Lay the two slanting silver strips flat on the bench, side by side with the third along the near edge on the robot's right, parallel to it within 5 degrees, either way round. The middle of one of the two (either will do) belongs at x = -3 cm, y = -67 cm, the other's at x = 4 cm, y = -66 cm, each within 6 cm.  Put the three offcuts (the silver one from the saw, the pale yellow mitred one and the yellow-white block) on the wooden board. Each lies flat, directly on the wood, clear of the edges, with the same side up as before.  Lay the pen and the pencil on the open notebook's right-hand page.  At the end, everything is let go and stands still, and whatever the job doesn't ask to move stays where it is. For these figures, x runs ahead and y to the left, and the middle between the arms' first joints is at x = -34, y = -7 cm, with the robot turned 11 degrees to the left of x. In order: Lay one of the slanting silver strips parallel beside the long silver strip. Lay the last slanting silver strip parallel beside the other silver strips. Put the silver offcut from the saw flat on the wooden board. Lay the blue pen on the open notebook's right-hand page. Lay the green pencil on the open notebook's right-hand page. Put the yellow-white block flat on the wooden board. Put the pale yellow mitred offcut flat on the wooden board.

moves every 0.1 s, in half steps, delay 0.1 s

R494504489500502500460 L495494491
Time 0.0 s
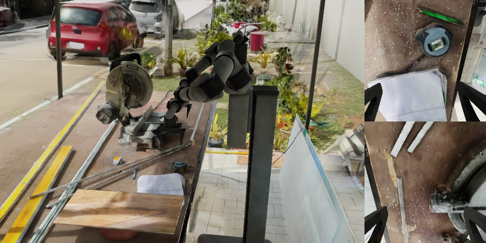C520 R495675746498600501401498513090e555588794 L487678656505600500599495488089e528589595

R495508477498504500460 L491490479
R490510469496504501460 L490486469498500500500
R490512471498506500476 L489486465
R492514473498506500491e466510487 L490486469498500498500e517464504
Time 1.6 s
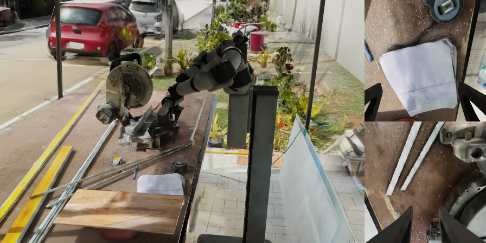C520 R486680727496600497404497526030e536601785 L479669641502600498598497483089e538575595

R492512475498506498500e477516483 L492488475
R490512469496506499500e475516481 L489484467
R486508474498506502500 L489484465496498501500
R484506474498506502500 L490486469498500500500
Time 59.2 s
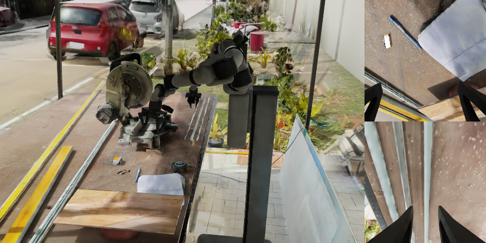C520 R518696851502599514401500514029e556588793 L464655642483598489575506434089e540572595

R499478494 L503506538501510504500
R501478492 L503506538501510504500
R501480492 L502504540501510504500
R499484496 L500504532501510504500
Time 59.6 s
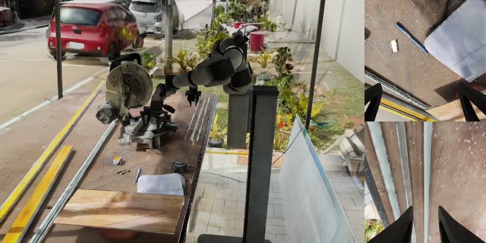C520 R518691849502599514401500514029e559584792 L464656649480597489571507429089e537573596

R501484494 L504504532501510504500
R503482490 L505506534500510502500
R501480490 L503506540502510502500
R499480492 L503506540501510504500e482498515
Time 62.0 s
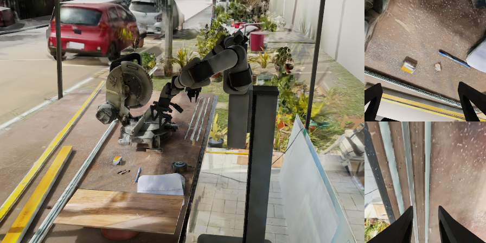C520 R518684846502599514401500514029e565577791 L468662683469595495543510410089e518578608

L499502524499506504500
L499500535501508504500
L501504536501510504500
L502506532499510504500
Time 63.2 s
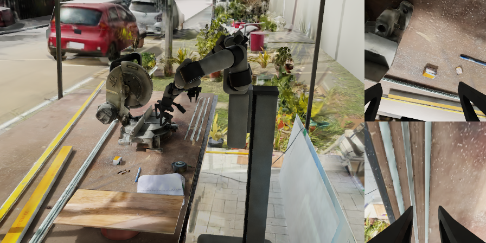C520 R518684846502599514401500514029e565577791 L469665698464593499529510405089e509581618

L508510529496508503500
L506510525496508503500
L506508527496508501500
L503506520496506501500
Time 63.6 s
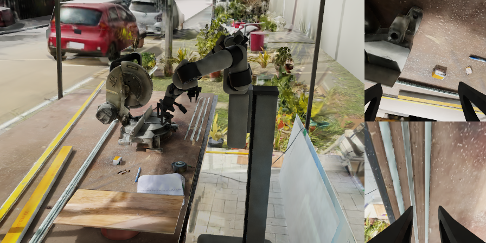C520 R518684846502599514401500514029e565577791 L470666704462593501523510403089e506583622

L505506522498508502500
L504506526498508502500
L506508529496508503500
L506508531496510503500
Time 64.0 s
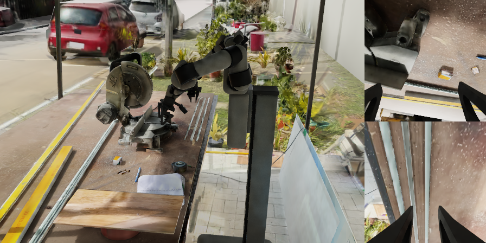C520 R518684846502599514401500514029e565577791 L471667708461592502519510402089e505584625

L506508531496510501500
L506510527496508501500
L506508529498508502500
L505504523498508502500
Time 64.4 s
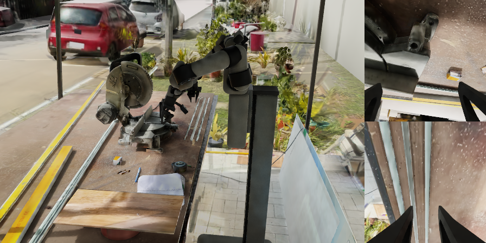C520 R518684846502599514401500514029e565577791 L472668714461592503514509401089e502586630

L503504522498508502500
L502506526496508503500
L504508532496508503500
L508506531496510503500
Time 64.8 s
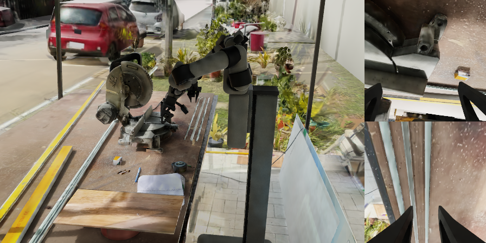C520 R518684846502599514401500514029e565577791 L472669720459591504508508401089e500588634

L506506531498510502500
L504508530498508502500
L504506530498508502500
L505504523498508502500
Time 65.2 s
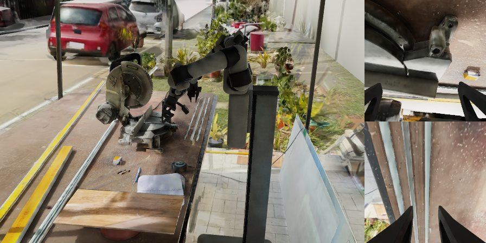C520 R518684846502599514401500514029e565577791 L473670726458591506502508400089e499589639

L505504523496508503500
L504506528496508503500
L506506531498508502500
L506506531498508502500
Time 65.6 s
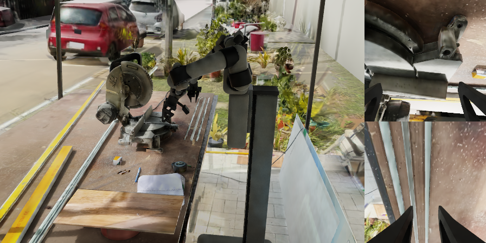C520 R518684846502599514401500514029e565577791 L473671731457590508497507400089e498591643

L504506532496508503500
L504506532496510503500
L506504531499510504500
L503502524498506502500
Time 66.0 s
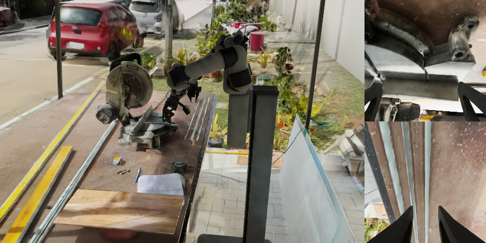C520 R518684846502599514401500514029e565577791 L474673736457590509491505401089e497592648

L506502525498506502500
L504504530498508502500
L507504533498510502500
L505502534498510502500
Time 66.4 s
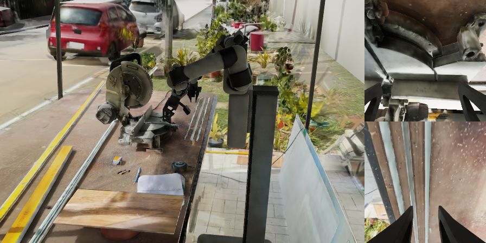C520 R518684846502599514401500514029e565577791 L475674741456589510487504401089e497593652

L505502536501510504500
L505502538501508504500
L507504535500510502500
L506502527500508502500
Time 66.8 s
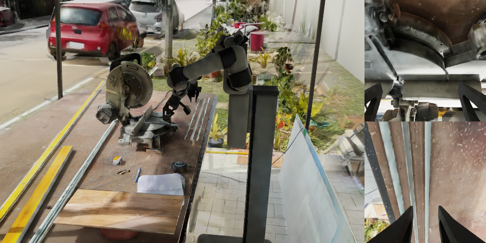C520 R518684846502599514401500514029e565577791 L475675746455589511481503402089e497595656

L504500530500508502500
L505502536500508502500
L507500539503510504500
L510500541503512504500
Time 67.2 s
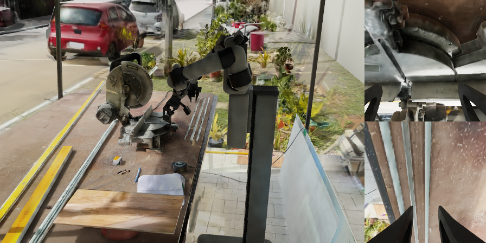C520 R518684846502599514401500514029e565577791 L476676751454588511477501403089e497596661

L507502539502512502500
L507504539502510502500
L507502539502510502500
L509500533502508502500
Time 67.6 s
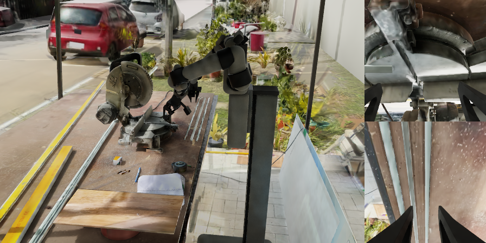C520 R518684846502599514401500514029e565577791 L476677757453587514472500404089e497597665

L507500533502508502500
L501500536502508502500
L502502540502508502500
L502500542502508502500
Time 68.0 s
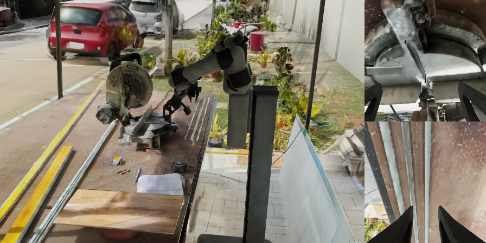C520 R518684846502599514401500514029e565577791 L476678762453587515468499405089e498598670

L504500542502510500500
L503498540502508502500
L503500538502508502500
L507500533502508500500
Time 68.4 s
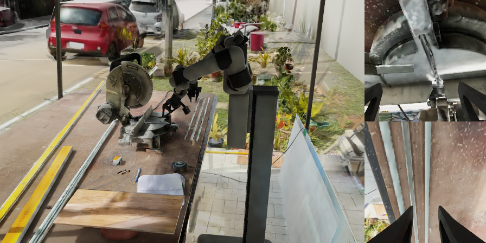C520 R518684846502599514401500514029e565577791 L475679767453587516465498406089e500599675

L502500530
L498498529
L498498527
L498498527
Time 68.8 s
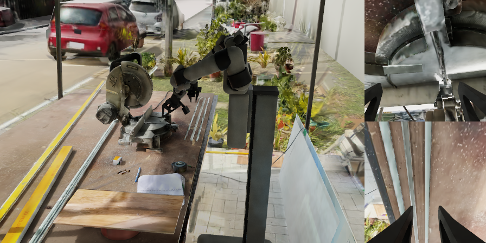C520 R518684846502599514401500514029e565577791 L475680771453587517463497407089e501601679

L500498526
L499498524
L501496522
L501496520
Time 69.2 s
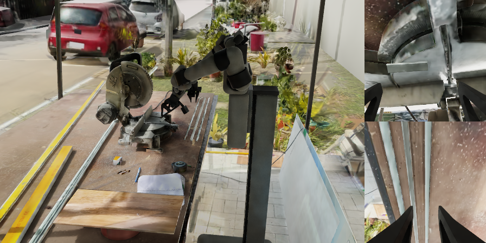C520 R518684846502599514401500514029e565577791 L473680774453587517462498407089e502601682

L501498520
L501498520
L503496520
L503496520
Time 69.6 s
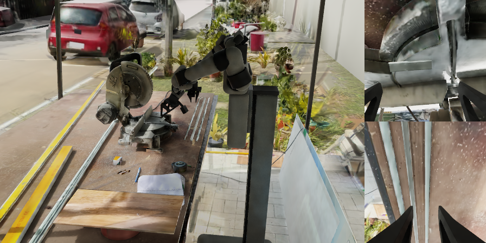C520 R518684846502599514401500514029e565577791 L472681776453587517462498407089e503602684

L500496518
L500496518
L500496518
L503498520
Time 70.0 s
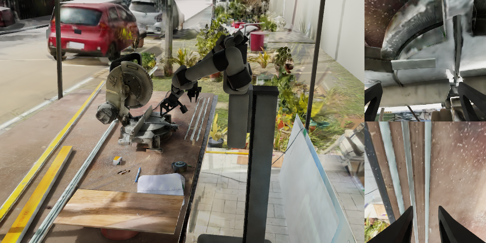C520 R518684846502599514401500514029e565577791 L472681778453587517462498407089e504602686

L503498520
L503496520
L502496516
L504496512
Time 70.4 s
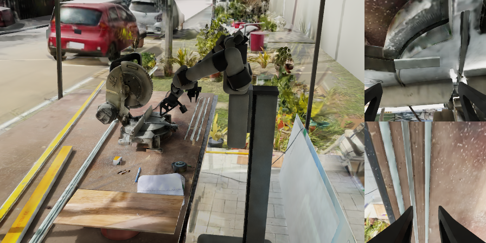C520 R518684846502599514401500514029e565577791 L471681780453587517462498407089e505603688

L505496507
L505496507
L503496508
L503496508
L503496508
L503496506
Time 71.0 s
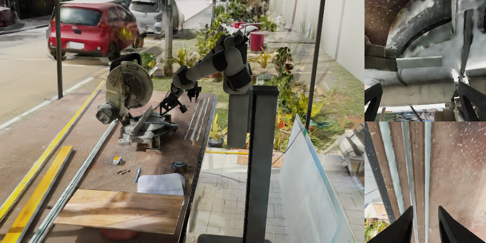C520 R518684846502599514401500514029e565577791 L471681780453587518462498408089e505603688

L503498504
hold
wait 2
L496508501500496500500
L492514503500494500500
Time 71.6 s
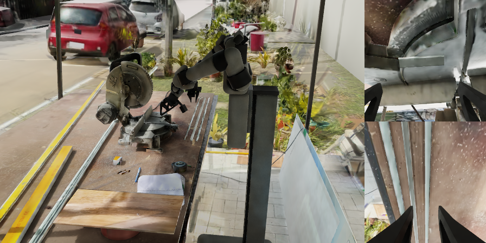C520 R518684846502599514401500514029e565577791 L471681781453587518462499408089e506603689

L490518503500492500500
L492516503500492500500
L494516503500492500500
L494516503500494502500
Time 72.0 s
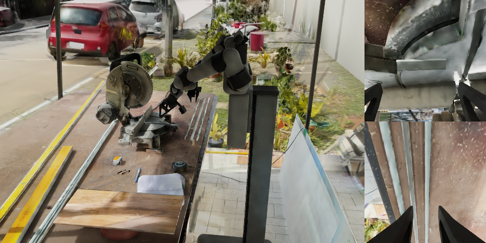C520 R518684846502599514401500514029e565577791 L470683782453587516466499406089e507605691

L494514501500494502500e502520502
L498512498e500520498
L499512496
L495514491
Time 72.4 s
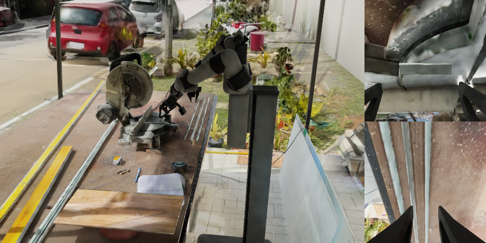C520 R518684846502599514401500514029e565577791 L469685783452586517468501405089e508608692

L495514493
L497514494
L499512496
L499512496e500518498
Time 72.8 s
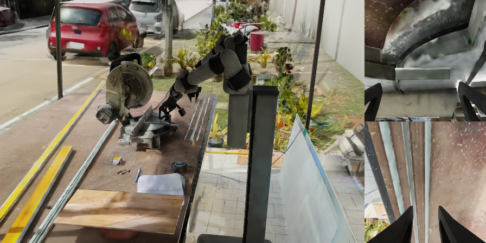C520 R518684846502599514401500514029e565577791 L469687782452586516469500405089e509609692

L497514496e499522496
L499516496
L499516492
L495514493
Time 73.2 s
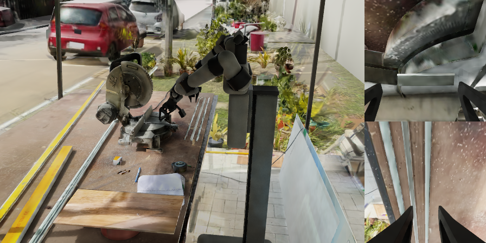C520 R518684846502599514401500514029e565577791 L469689783452586516468500405089e509612692

L499508496
L502504498
L502504498
L500504498
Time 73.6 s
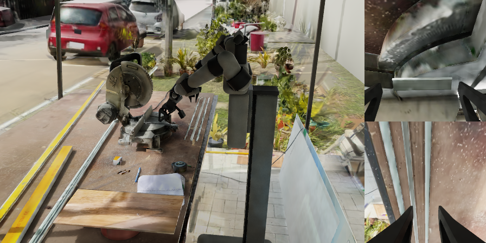C520 R518684846502599514401500514029e565577791 L468690782451586515469500405089e509612693

hold
hold
hold
hold
L500500498498498500460
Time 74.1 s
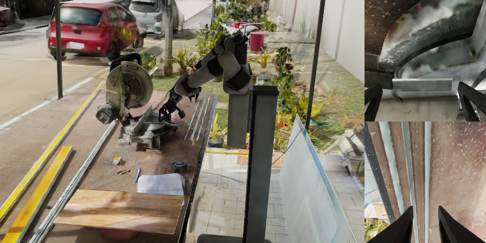C520 R518684846502599514401500514029e565577791 L468691782452586515469500405089e509612693

L500500498500498500460
L502500500500500500460
L500500498500500500460
L502500500500500500460
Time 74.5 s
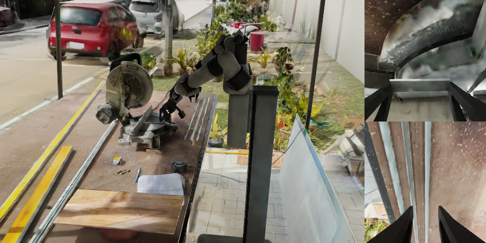C520 R518684846502599514401500514029e565577791 L468691782452586515469499405065e510612693

L500500500500500500460
hold
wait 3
L503490495
L509478493
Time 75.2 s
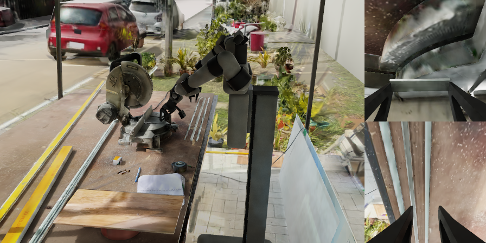C520 R518684846502599514401500514029e565577791 L469690783452586516469500405065e509612693

L508474485
L503476481
L501478480
L502480484
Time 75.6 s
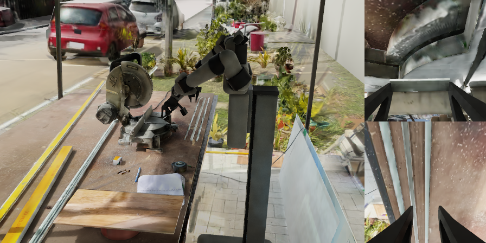C520 R518684846502599514401500514029e565577791 L471685781452586517468500405065e506611688

L508484483
L513490478
L517494473e486510470
L516498472e488510469
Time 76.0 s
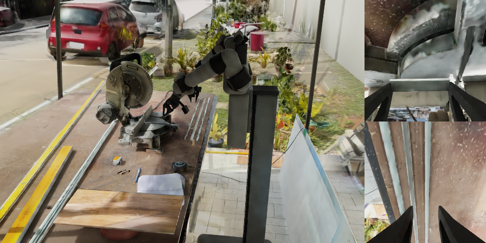C520 R518684846502599514401500514029e565577791 L474682779452586517468501405065e504610684

L515496474
L515494474
L513496478
L508500473
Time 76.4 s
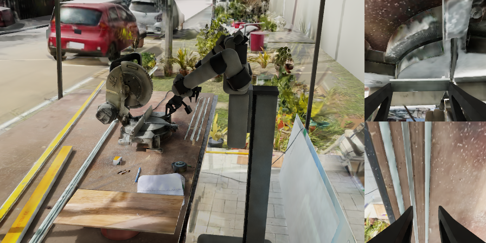C520 R518684846502599514401500514029e565577791 L478681775452586517468501405065e501611679

L506500469498496500490
L507500465
L507500465
L509500464
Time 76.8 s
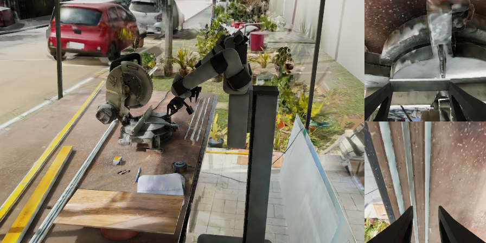C520 R518684846502599514401500514029e565577791 L480680770451586517469501405065e500610674

L507500463496496499490
L507500465
L504500473
L502502471
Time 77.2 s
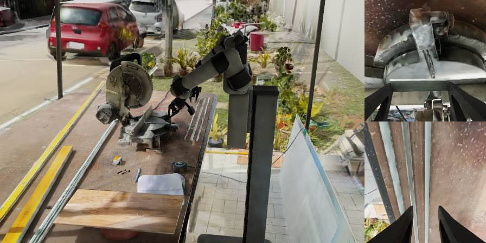C520 R518684846502599514401500514029e565577791 L482679765452586516470501405065e498610669

L500502468
L499504464498496500490
L497504462
L497502462496496501490
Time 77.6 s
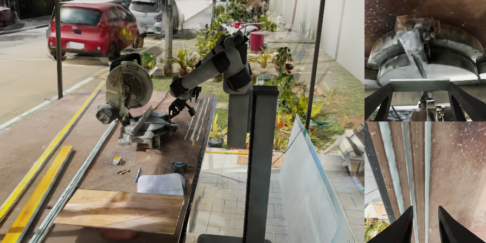C520 R518684846502599514401500514029e565577791 L483680760452586516471501404065e498609664

L497500462
L499502464498496500490
L498502470
L496502470e498484482
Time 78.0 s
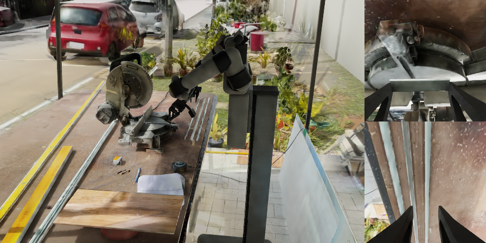C520 R518684846502599514401500514029e565577791 L483680754452586514473501404065e497608659

L498500468e497482480
L500500468500498500490
L500500470
L500500470500498500490
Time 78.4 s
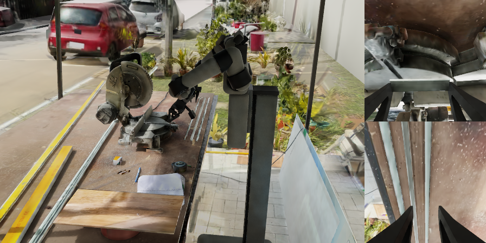C520 R518684846502599514401500514029e565577791 L482680747451586512474499403065e497606655

L498500472
L498500472502498500490
L499500478
L499500478
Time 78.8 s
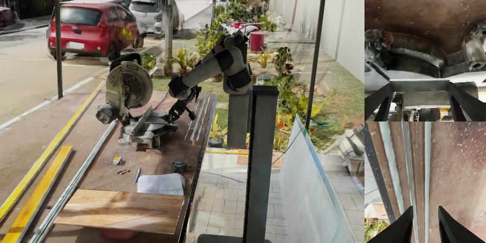C520 R518684846502599514401500514029e565577791 L482680741451587511476499403065e497604650

L499498476502500502490
L498498472
L498498472502498502490
L498498474
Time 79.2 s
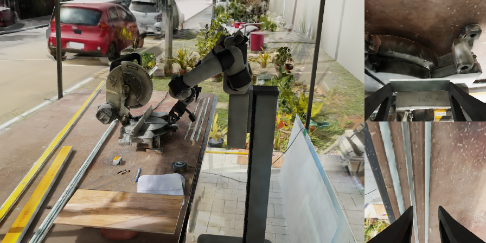C520 R518684846502599514401500514029e565577791 L482680736451587510477499403065e497603646

L500500472
L498498472502498500490
L497498478
L499498480
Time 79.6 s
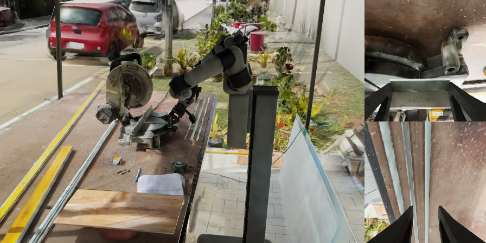C520 R518684846502599514401500514029e565577791 L482680730451587510479499402065e498601641

L501498476
L498498474
L496498472500498502490
L500498472
